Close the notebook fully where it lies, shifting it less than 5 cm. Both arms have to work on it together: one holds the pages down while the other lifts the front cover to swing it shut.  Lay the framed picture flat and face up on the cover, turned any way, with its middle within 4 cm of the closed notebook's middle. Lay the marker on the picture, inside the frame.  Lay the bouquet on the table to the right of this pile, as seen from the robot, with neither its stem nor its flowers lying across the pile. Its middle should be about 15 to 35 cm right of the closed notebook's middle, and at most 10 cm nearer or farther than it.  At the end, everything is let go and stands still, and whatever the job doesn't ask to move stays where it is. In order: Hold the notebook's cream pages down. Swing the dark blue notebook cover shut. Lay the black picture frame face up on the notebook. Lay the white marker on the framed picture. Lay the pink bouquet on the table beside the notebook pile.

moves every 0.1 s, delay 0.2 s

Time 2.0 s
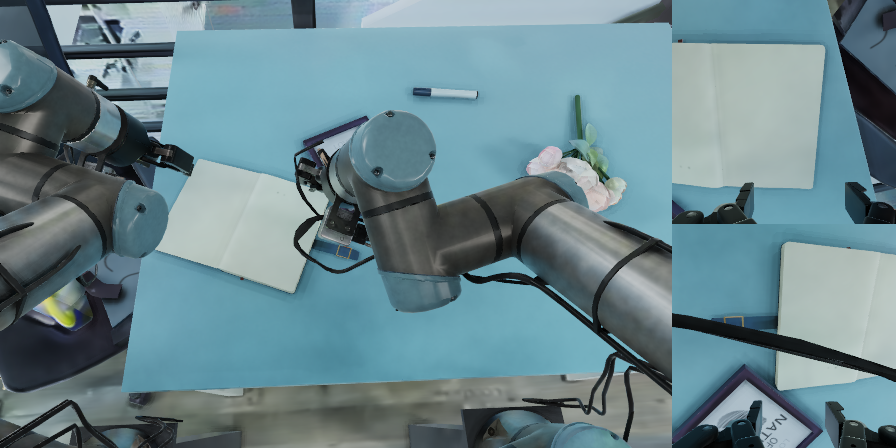C566 R497658336480592535408471525055 L431663351518595524404511527076

R481514501 L506513506
R490507501 L504507504
R495503501 L502503502
R497501501 L501501502
hold
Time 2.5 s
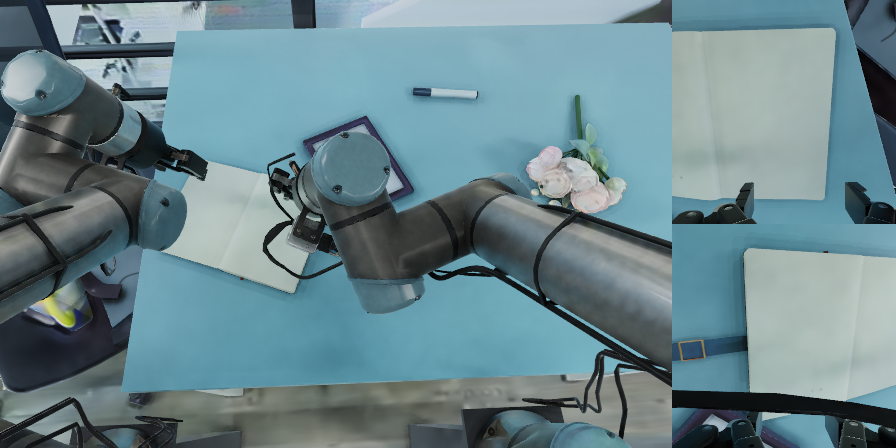C566 R488666336479591535410468529055 L434671353519596522405512530076

hold
hold
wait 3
R500504501498499501491 L501503500498500501500
R500508503496498503491 L501506501496500501500
R497519507490496507466 L502516503491500503500
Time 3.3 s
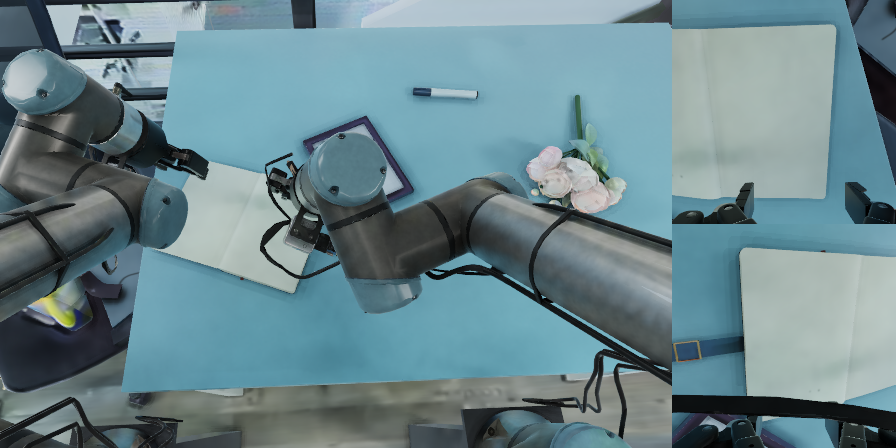C566 R487666336479591535410468529055 L434671354520596522405513530076

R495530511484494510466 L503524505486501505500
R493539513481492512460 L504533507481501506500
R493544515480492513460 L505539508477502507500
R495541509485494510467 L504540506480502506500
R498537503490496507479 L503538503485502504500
